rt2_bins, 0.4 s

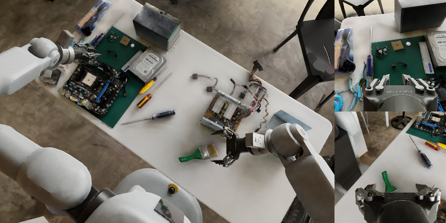R 334 -15 152, -34 54 -77, 85 53 0, 95. L 410 613 74, 58 -8 -81, -13 -99 0, 32. Camera 139 45 1148, 21 15 -97, 58 -81 0

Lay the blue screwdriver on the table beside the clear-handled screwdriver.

0 128 128 128 128 128 128 18 144 154 123 128 128 128 177
